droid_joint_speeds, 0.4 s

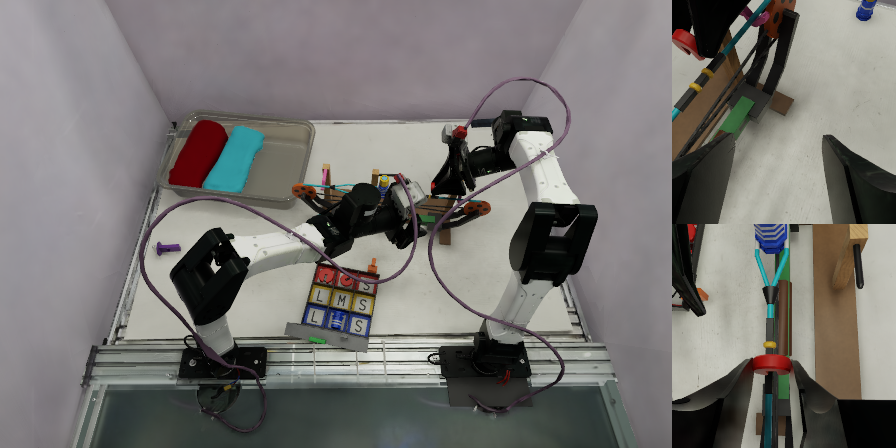R joints -5 108 100 -80 -62 -83, 364 -202 206, 9 87 -48, 99 -15 -8, 25. L joints -55 101 67 19 14 4, 279 -148 191, 35 -90 -25, -93 -36 0, 59. Camera -172 23 944, 51 2 -86, 0 -100 -2

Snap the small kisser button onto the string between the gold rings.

[0.00, 0.00, 0.01, -0.01, -0.01, -0.01, 1.00, 0.00, 0.00, 0.00, 0.00, 0.00, 0.00, 0.27]
